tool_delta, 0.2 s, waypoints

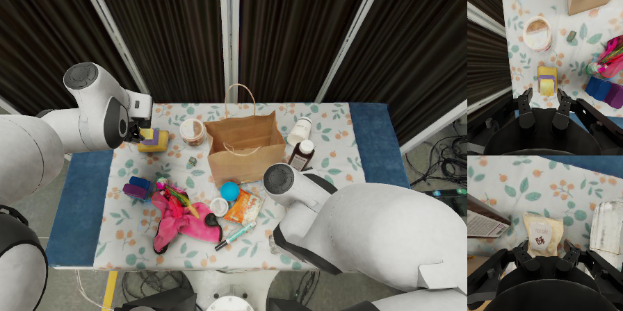R 189 850 202, 33 94 8, 27 -1 -96, 80. L -311 740 411, 1 98 18, -3 18 -98, 55. Camera 879, -2 92 39, 100 2 0

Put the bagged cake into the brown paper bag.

R501499501501517500499 L499505470496500499501
